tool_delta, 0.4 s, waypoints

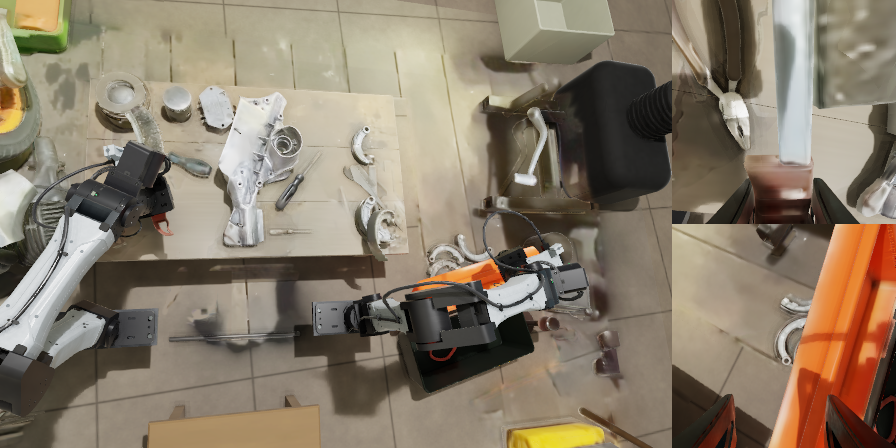R 653 886 117, 36 84 41, 54 17 -82, 46. L -158 879 224, 9 94 32, 95 -18 27, 28. Camera 1278, 24 95 20, 97 -24 0

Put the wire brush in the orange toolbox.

R511324505550511513510 L524602503449504481472
